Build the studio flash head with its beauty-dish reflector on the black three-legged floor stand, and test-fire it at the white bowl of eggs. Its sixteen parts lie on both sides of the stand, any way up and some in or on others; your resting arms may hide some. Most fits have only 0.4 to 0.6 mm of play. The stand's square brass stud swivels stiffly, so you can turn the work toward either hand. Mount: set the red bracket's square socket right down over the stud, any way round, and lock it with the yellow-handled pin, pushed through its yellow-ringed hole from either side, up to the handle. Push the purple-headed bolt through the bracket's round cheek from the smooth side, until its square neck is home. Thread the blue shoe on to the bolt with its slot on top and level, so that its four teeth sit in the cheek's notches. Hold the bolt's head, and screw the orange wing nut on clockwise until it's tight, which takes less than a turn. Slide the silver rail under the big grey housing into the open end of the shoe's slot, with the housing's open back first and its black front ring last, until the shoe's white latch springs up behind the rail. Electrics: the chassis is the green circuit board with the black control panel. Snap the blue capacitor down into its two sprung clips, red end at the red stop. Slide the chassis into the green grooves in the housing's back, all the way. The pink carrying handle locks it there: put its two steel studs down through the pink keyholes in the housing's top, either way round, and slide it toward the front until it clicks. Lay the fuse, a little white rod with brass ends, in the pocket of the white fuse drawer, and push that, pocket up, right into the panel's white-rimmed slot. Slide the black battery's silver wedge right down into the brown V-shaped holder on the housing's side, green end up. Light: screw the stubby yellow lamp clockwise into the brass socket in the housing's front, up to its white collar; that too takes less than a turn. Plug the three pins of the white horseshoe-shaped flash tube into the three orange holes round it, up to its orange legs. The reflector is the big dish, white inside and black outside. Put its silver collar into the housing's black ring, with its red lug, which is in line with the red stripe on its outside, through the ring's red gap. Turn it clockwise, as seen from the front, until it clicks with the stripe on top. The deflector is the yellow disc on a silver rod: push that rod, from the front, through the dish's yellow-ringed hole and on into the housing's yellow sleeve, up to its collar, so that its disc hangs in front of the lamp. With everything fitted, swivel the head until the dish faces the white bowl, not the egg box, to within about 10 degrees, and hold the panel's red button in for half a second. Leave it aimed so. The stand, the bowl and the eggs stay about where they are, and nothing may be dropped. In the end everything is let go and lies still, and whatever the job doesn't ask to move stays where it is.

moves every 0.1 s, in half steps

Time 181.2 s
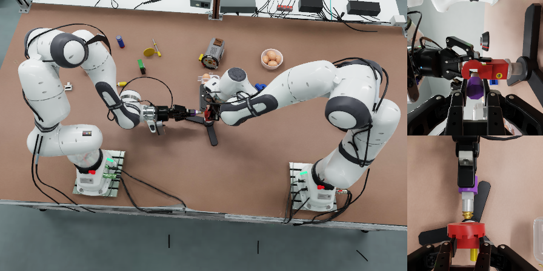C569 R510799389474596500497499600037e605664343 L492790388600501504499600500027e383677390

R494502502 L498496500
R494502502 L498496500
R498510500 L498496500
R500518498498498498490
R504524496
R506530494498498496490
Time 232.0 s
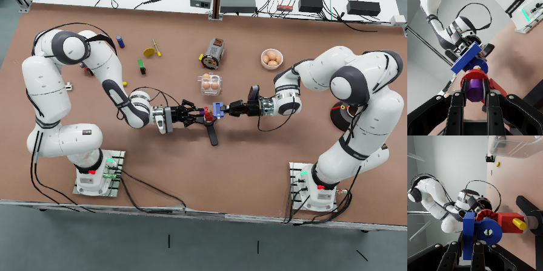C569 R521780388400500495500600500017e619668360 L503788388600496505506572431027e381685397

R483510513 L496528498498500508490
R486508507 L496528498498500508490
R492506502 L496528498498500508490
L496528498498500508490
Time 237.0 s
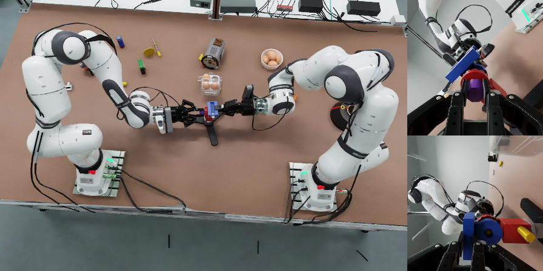C569 R515780389400498494498600500017e616671363 L503788388600496505506572431027e381685397

R492504504 L512496498500502498490
R500512500498500498490 L512496498
R504520498494500494490 L512496498
R503516486496498496490 L512496498
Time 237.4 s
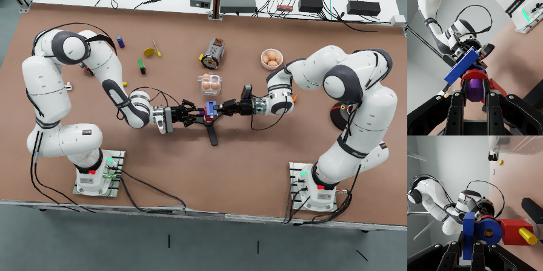C569 R514780389400497494497600499017e616671364 L503788388600496505507572431027e381685397

R503512472500496498490 L512496498
R501498476506496502490 L512496498
R499482480510498506490 L512496500
R500480500508502506490 L512496500
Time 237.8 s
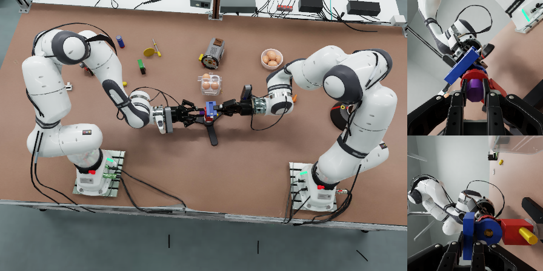C569 R513780389400497494497600499017e616671364 L503788388600496505506572431027e381685397

R503478522506506506490 L512496500
R507494526502506502490 L512496500
R511508530500508498490 L512496498
R510520512500504494490 L510498496
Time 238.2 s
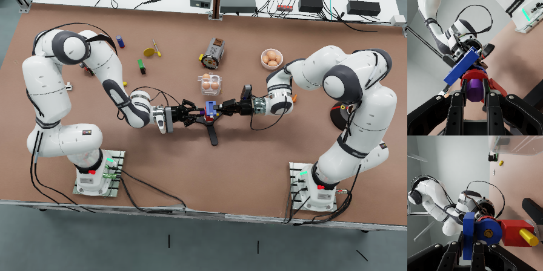C569 R513780389400497494497600499017e616672364 L503788388600496505507572431027e381685397

R512530494500500492490 L510496496
R509524478504496494490 L510496496
R507518466506494496490 L510496496
R504514462508494496490 L510496496
R507508472506494498490 L508496498
R505504478506496500490 L508496498
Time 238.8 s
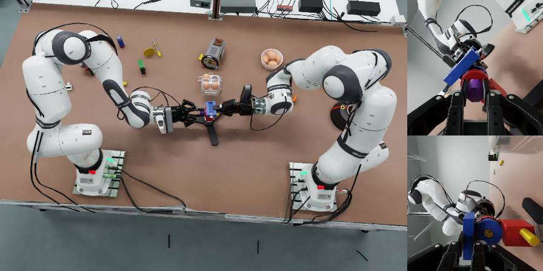C569 R513780389400497494497600499017e616672364 L503788388600496505506572431027e381685397

R505500482 L508496498
R505496486504498500490 L508496498
R506492490 L508496498
R506496494 L508496498
R508502498504500500490 L508496498
R508502498 L508496498
R508502498 L508496498
R508502498 L508496498
R508502498 L508496498
R508502498 L508496498
R508502498 L508496498
R508502498 L508496498
R508502498 L508496498
R508502498 L508496498
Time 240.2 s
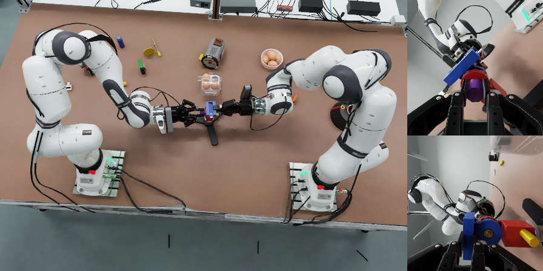C569 R513780389400497494497600500017e616672364 L503788388600496505506572431027e381685397

R508502498 L508496498
R508502498 L508496498
R508502498 L508496498
R506502498 L508496498
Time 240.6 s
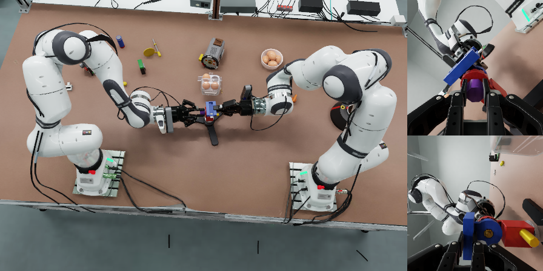C569 R514780389400497494496600501017e616672364 L504788388600496505506572431027e382685397

R506502498 L506496498
R504502498 L506496498
L504496498
L504496498
L504496498
L504496498
R492500498 L498506496498500502490
R484498497 L494514496496500504490
R484498497 L494514496
R482498497 L496508496498500502490
R480496495 L500502496
R478496495 L502496496498500500490
R476494495 L506492498498500498490
R474494493 L506490498
R472492493500498500490 L510488498
R468492491 L512486498498500496490
R468492493 L512486498
R470492493 L512488498
R470492493 L512488498
R470492493 L512488498
R470492493 L512488498
R470492493 L512488498
R470492493 L512488498
R470492493 L512488498
R476496497500500500490 L502498498498500500490
R482498499498502498490 L496508498498500502490
R486502501 L492516498496498504490
R484500501494502496490 L494512498
R482500503488500492490 L496508498498500502490
R482500501494498494490 L498504498
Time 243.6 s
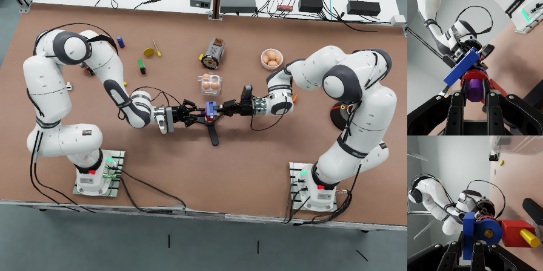C569 R514780389400497494497600500017e616672364 L504788388600496505506572431027e382685397

R482500501498494498490 L500500498
R482502497506496502490 L502496498498500500490
R482502495510498506490 L504492498498500498490
R482502497506500506490 L504492498
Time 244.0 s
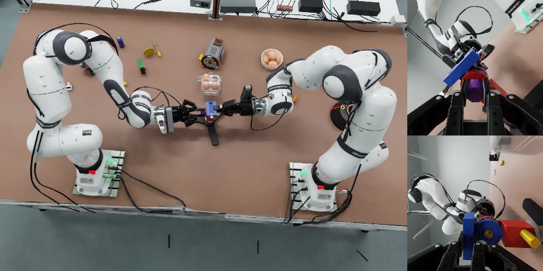C569 R514780389400497494497600501017e616672364 L504788388600496505506572431027e382686397

R482500499500504504490 L504492498
R480500501492506500490 L504492498
R480500503486506497490 L504492498
R478500501490504494490 L504492498
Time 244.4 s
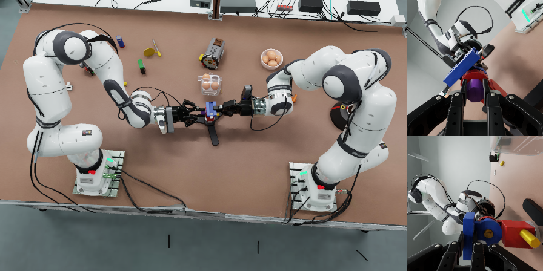C569 R513780389400496495496600500017e616672364 L504788388600496505506572431027e382686397

R478500501494500492490 L504492498
R480500499500498496490 L504492498
R482500497504496498490 L504492498
R482500499502498500490 L504492498
R482500499500498500490 L504492498
R482500499 L504492498
R482500499 L504492498
R482500499 L504492498
R482500499 L504492498
R482500499 L504492498
R482500499 L504492500
R482500499 L504492500
R482500499 L504492500
R482498497 L504492500
R480494493500494502490 L506490500
R478492491500494504490 L508490500
R474490491500494504490 L510488500
R474490491500494504490 L510488500
R474490491500494504490 L510488500
R474490491500494504490 L510488500
R474490491500494504490 L510488500
R474490491500494504490 L510488500
R474490491500494504490 L510488500
R474490491500494504490 L510488500
R476490491500494504490 L510488500
R476490491500494504490 L510488500
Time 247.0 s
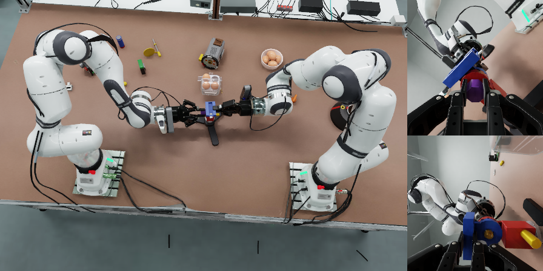C569 R513780389400497494497600500017e615672364 L504788388600496505506572431027e382686397

R478490491500494504490 L510488500
R478490491500494504490 L510488500
R490496494500498502490 L510488500
R500500500500500500490 L510488500
R500500500500500500514 L504498500
R500500500500500500513 L498510498498500504490
R500500500500500500513 L492520498496500506490
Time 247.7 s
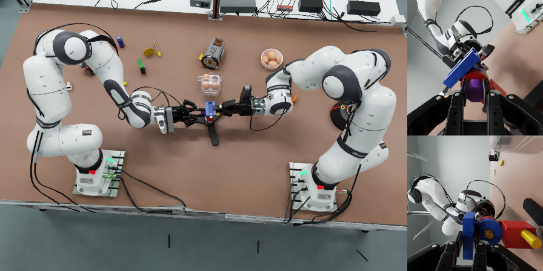C569 R513781388400497494497600500027e615672364 L504788388600496505506572431027e382686397

R500500500500500500506 L484530499496498510490
R520500505 L484530499496498510490
R542502508 L484530499496498510490
R558502510510494494500 L484530499496498510490
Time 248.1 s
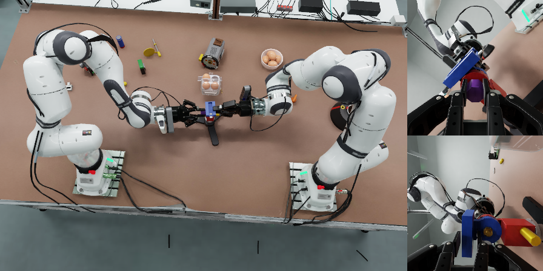C569 R513781387400498492497600501030e616672364 L504788388600496505506572431027e382686397

R571500513518488489500 L484530497496498510490
R577496515527480485500 L484530497496498510490
R579490517535476481500 L484530499496498510490
R579482523539474480500 L484530499496498510490
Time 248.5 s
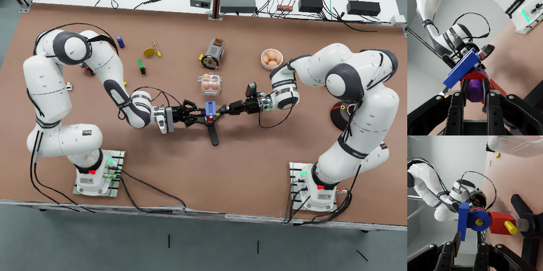C569 R523784388402506481504599513030e619670363 L504788388600496505506572431027e382686397

R579478525541472480500 L484530499496498510490
R581476527541472480500 L484530499496498510490
R585478529541472480500 L484530499496498510490
R589480530541472482500 L484530499496498510490
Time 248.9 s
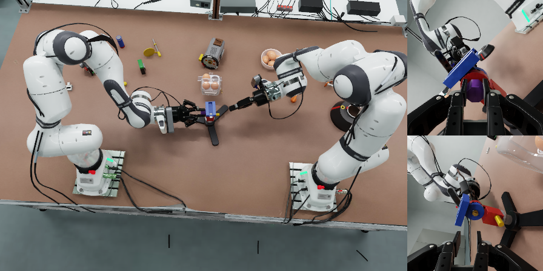C569 R534784391408522468510593534030e623666358 L504788388600496505506572431027e382686397

R593482530541472482500 L484530499496498510490
R597484532541472484500 L484530499496498510490
R599484534541472484500 L484530499496498510490
R599484534541472484500 L484530499496498510490
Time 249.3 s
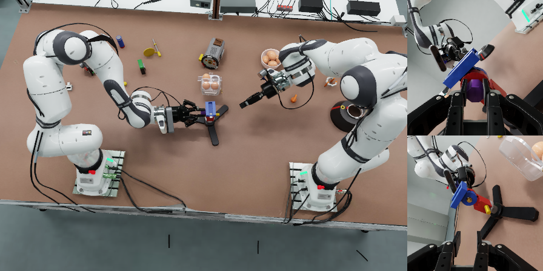C569 R548784394417538459511583555030e626663354 L504788388600496505506572431027e382686397

R602484536539472486500 L484530499496498510490
R573482527528480491500 L484530499496498510490
R575482527528480491500 L484530499496498510490
R581486527530476491500 L484530499496498510490
